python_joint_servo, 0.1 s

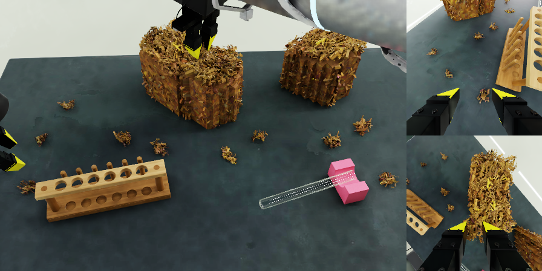R joints 43 -70 -15 57 -22 11 -7, 734 36 213, 7 9 -99, 78 -62 0, 24. L joints 7 -14 15 111 29 54 64, 574 408 89, 21 -30 -93, -85 -52 -2, 54. Camera 90 17 692, 66 2 -75, 0 -100 -3
right.servo_j([0.746, -1.221, -0.255, 0.997, -0.388, 0.194, -0.122])
right.gripper.move(0.024)
left.servo_j([0.124, -0.246, 0.269, 1.932, 0.511, 0.942, 1.117])
left.gripper.move(0.054)

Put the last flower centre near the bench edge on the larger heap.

right.servo_j([0.733, -1.247, -0.254, 0.948, -0.384, 0.178, -0.129])
right.gripper.move(0.000)
left.servo_j([0.175, -0.221, 0.296, 2.017, 0.516, 1.008, 1.160])
left.gripper.move(0.055)
